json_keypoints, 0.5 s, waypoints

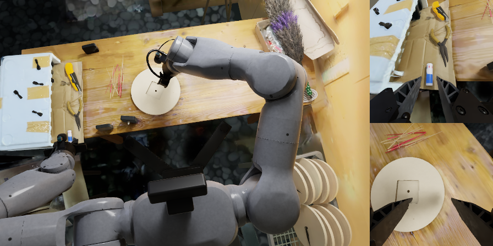R 492 0 353, 19 29 -94, 85 -53 1, 82. L 284 419 320, 57 21 -80, 2 -97 -24, 31. Camera 97 -17 1287, 19 -3 -98, -15 -99 0
{"right": {"points": [469.4, -34.1, 465.4, 448.7, 27.1, 352.3, 534.8, -26.8, 352.9]}, "left": {"points": [216.0, 393.8, 415.1, 284.7, 394.0, 313.5, 283.5, 443.7, 325.6]}}

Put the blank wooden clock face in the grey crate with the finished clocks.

{"right": {"points": [475.8, -21.5, 427.9, 456.4, 39.2, 314.9, 539.5, -13.8, 315.2]}, "left": {"points": [215.2, 378.3, 493.1, 284.1, 377.6, 391.4, 283.1, 428.3, 403.8]}}
